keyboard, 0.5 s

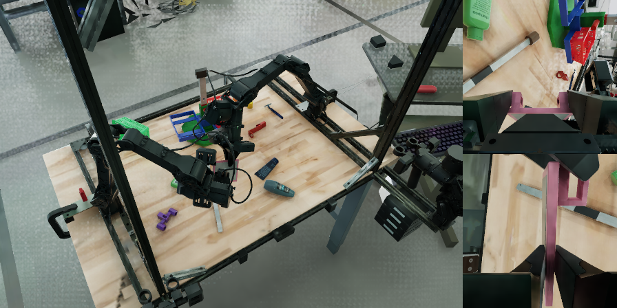R -6 891 767, -9 83 -55, -56 42 72, 6. L -73 896 733, 18 56 81, 9 -82 56, 66. Camera 1036, 0 74 67, 100 0 0

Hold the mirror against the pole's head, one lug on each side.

R> d1 s1 x6 L> e1 z14
